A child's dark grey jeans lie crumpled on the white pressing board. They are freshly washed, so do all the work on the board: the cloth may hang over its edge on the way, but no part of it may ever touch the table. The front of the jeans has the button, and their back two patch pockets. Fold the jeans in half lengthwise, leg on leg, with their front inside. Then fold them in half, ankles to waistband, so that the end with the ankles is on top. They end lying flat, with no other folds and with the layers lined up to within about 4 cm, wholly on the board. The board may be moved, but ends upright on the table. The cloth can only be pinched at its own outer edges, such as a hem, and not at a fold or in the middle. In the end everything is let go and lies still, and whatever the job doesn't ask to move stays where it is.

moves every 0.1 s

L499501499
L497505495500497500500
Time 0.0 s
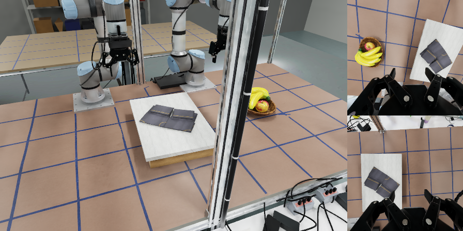C534 R444613488502599488405498470088 L559616536497600498413497451088

L493511490500494500500
L487518483501491500500
L481526477501487500500
L475533471501483500500
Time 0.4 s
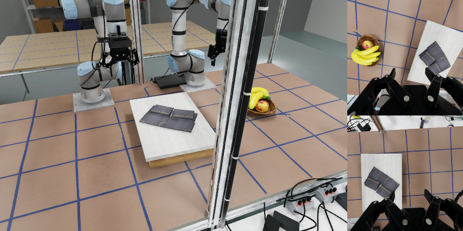C534 R444613488502599488405498470088 L557619533497600498415497447088

L469540467501480500500
L463547464501477500500
L457552463501475499500
L451557462501473499500
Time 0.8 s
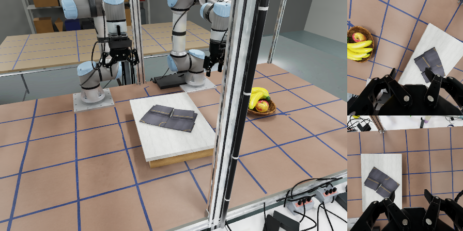C534 R444613488502599488405498470088 L549629526498600499426497433088

L446561463501471499500
L442563466501471499500
L439564469501470499500
L438564473501471499500
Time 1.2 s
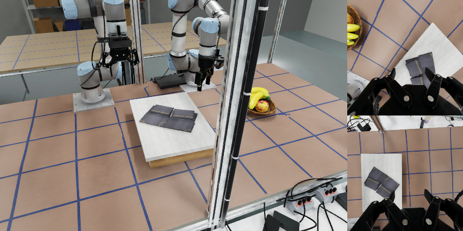C534 R444613488502599488405498470088 L537643517499600499444499417088

L438563477501472500500
L440560482501473500500
L443556486501475500500
L448551490501478499500
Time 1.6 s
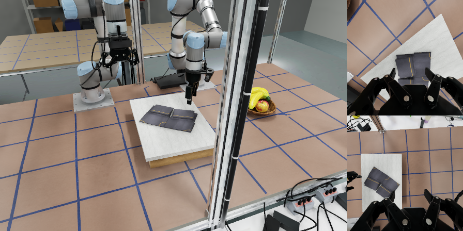C534 R444613488502599488405498470088 L520659511499600500467500406088

L455544493501481499500
L463536495501485499500
L473526497500489499500
L482517498500493500500
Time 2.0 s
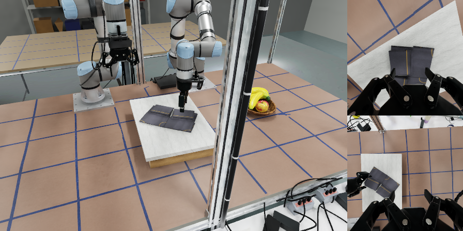C534 R444613488502599488405498470088 L511668510500600500480500402088

L490510499500496500500
L495505500
L497503500
L498502500
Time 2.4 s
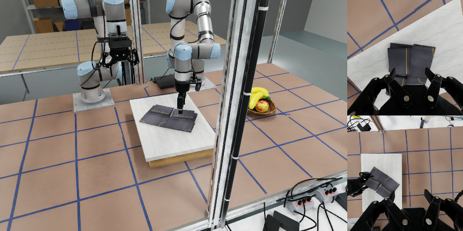C534 R444613488502599488405498470088 L510670510500600500482500402088

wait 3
R501502500500502500500
R503504501500504499500
R505507501501507499500
R508510502501511499500
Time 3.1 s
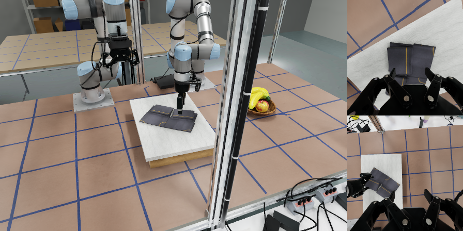C534 R445613488502599488404498473088 L509670510500600500483500402088

R510513503501514499500
R513516504501517498500
R514519505502520498500
R516522506502523498500
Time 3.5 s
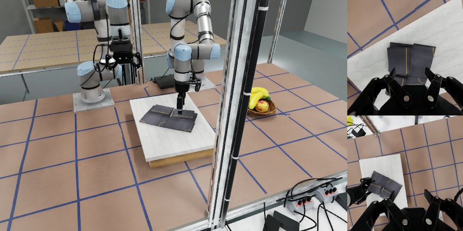C534 R447616489502599489401500484088 L509670510500600500483500402088

R518524507502525497500
R520526508502528497500
R521528510502530497500
R523530511503532497500
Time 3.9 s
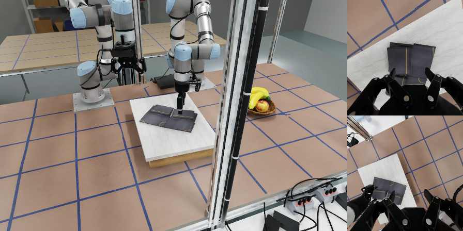C534 R452623491502599490400502509088 L509670510500600500482500402088

R524532512503534497500
R525534514503535497500
R525535515503537497500
R525536516503538497500
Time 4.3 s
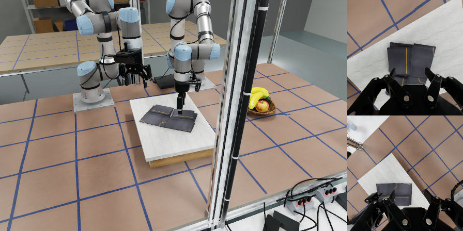C534 R457629494501600492406504533088 L509670510500600500482500402088

R526537518503539497500
R526537519503540498500
R526538520503540498500
R525538521503540498500
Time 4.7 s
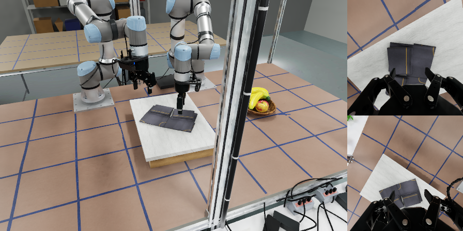C534 R464639498501600494424505565088 L509670510500600500482500402088

R525538522503541498500
R524538522503540498500
R523537523503540499500
R523536524503540499500
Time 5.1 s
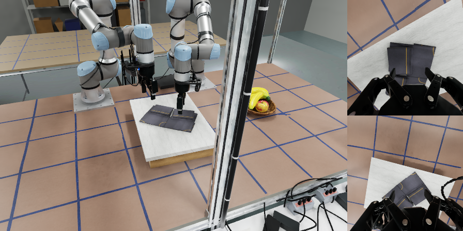C534 R470648503501600496450504587088 L509670510500600500482500402088

R521536524502539499500
R520535524502538499500
R519534524502537499500
R518532523502535500500
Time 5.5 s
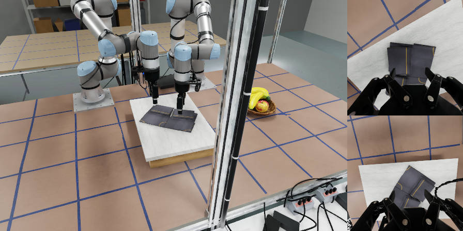C534 R474655508501600497477503597088 L509670510500600500482500402088

R516530523502533500500
R515529522502531500500
R513527521502529500500
R512525519501527500500
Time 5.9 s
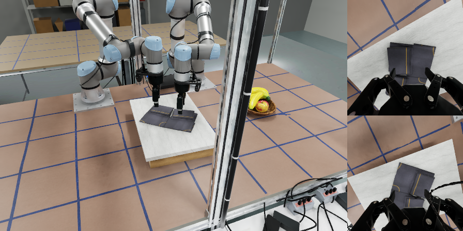C534 R479663514500600499507501600088 L509670510500600500482500402088

R511523518501525500500
R509520516501522500500
R508517514501519500500
R506515512501516500500
